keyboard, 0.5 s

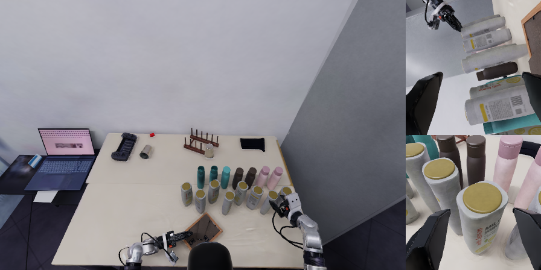R 352 823 389, -37 42 83, 92 1 40, 60. L -41 884 261, 96 2 29, -10 96 27, 76. Camera 1009, 1 72 69, 100 -2 0

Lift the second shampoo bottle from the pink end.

R> a11 f16 w24
